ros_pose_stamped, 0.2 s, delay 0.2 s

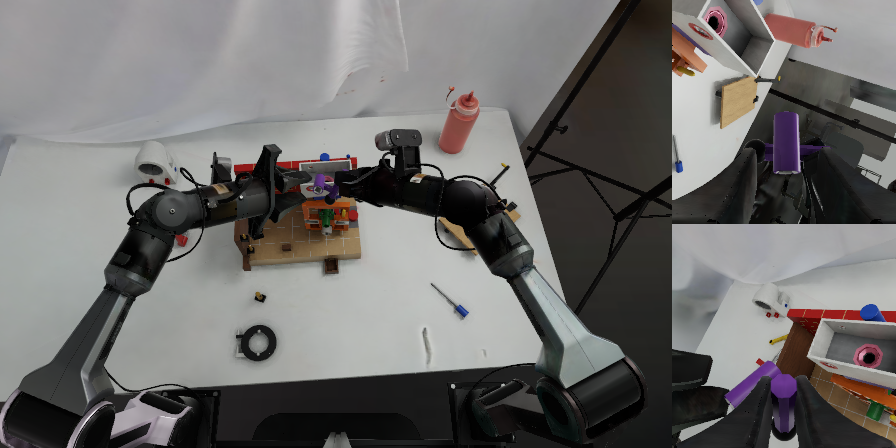R 353 -31 353, 49 73 -47, 42 -68 -60, 13. L 336 46 356, 46 -75 -48, 44 -28 85, 34. Camera -7 -10 940, 42 0 -91, -3 -100 -1
right_pose: {position: {x: 0.3533, y: -0.0308, z: 0.3528}, orientation: {x: -0.852, y: -0.095, z: -0.334, w: 0.391}}
right_gripper: {position: 0.0126}
left_pose: {position: {x: 0.3356, y: 0.0460, z: 0.3556}, orientation: {x: 0.796, y: 0.329, z: 0.078, w: 0.502}}
left_gripper: {position: 0.0335}

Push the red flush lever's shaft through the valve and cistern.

right_pose: {position: {x: 0.3533, y: -0.0307, z: 0.3528}, orientation: {x: -0.852, y: -0.095, z: -0.334, w: 0.392}}
right_gripper: {position: 0.0000}
left_pose: {position: {x: 0.3345, y: 0.0488, z: 0.3537}, orientation: {x: 0.796, y: 0.332, z: 0.084, w: 0.499}}
left_gripper: {position: 0.0339}
